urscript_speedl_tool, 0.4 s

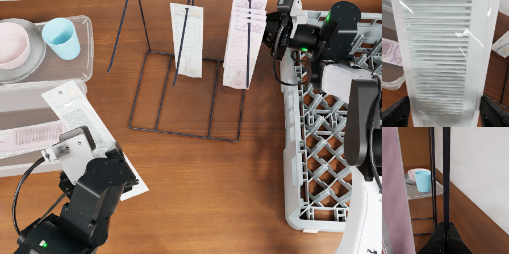R 123 719 518, -95 0 30, 30 -3 95, 4. L -156 695 219, -7 60 79, 91 -29 31, 60. Camera 892, 0 93 37, 100 0 0

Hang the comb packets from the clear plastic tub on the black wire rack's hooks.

speedl(in_tool([0.000, 0.000, 0.000, 0.00, 0.00, 0.00]), a=5) # right
rq_move(255) # right
speedl(in_tool([-0.069, 0.121, -0.017, -0.39, 0.28, 0.55]), a=5) # left
rq_move(204) # left
